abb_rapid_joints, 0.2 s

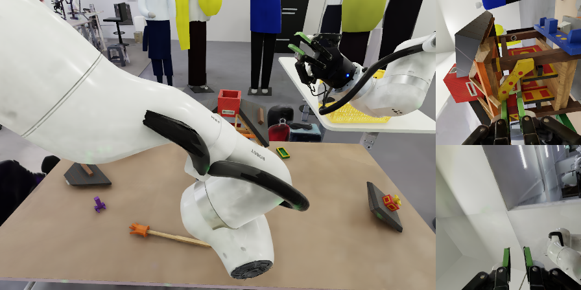R joints -1 5 -1 -124 111 65 -19, 501 -156 457, -12 85 51, -26 47 -84, 23. L joints -32 8 -36 -136 105 95 -51, 434 3 201, 99 11 -2, -2 1 -100, 16. Camera -101 18 577, 82 1 -57, 3 -100 2
T_ROB_R: MoveAbsJ [-1.2,4.8,-0.6,-123.8,110.8,64.9,-18.9], vmax, fine, tool0;
T_ROB_R: g_MoveTo 22.6;
T_ROB_L: MoveAbsJ [-31.7,8.3,-36.5,-135.8,105.4,95.4,-51.3], vmax, fine, tool0;
T_ROB_L: g_MoveTo 15.8;

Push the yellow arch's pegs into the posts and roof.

T_ROB_L: MoveAbsJ [-31.6,8.6,-36.3,-135.1,105.2,95.7,-50.8], vmax, fine, tool0;
T_ROB_L: g_MoveTo 0.0;
